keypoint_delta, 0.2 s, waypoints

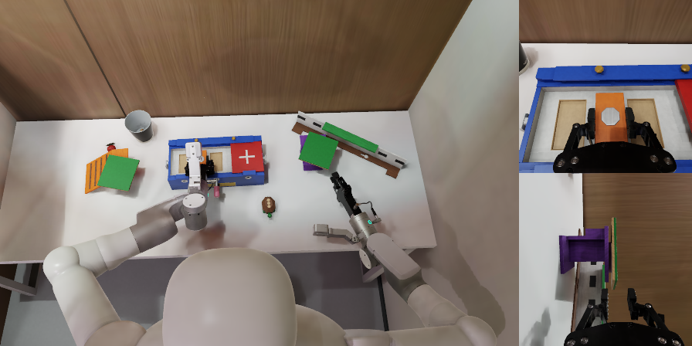R 248 1137 522, -40 0 92, 0 -100 0, 24. L -172 1139 584, -6 51 86, 100 0 7, 36. Camera 1228, 1 90 43, 100 -1 0

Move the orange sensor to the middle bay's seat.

R500500500500496500500505500 L537501502490498501511498503
